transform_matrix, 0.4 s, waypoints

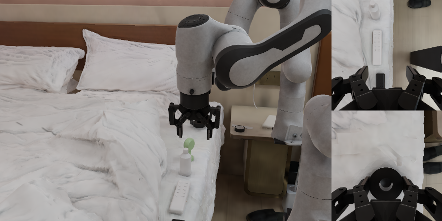R 410 -329 93, -1 -21 -98, -100 3 0, 55. L 347 354 335, 0 -27 -96, -100 -1 0, 68. Camera 238 1247 734, 20 -92 -34, -98 -21 0
right matrix: -0.025 -1.000 -0.008 0.410 -0.978 0.027 -0.209 -0.329 0.209 0.003 -0.978 0.093; gripper: 0.055
left matrix: 0.012 -1.000 0.003 0.347 -0.964 -0.013 -0.267 0.354 0.267 0.000 -0.964 0.335; gripper: 0.068

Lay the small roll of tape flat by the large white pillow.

right matrix: -0.027 -1.000 -0.005 0.412 -0.977 0.027 -0.210 -0.329 0.210 -0.001 -0.978 0.089; gripper: 0.015
left matrix: 0.012 -1.000 0.004 0.347 -0.964 -0.013 -0.267 0.354 0.267 0.000 -0.964 0.335
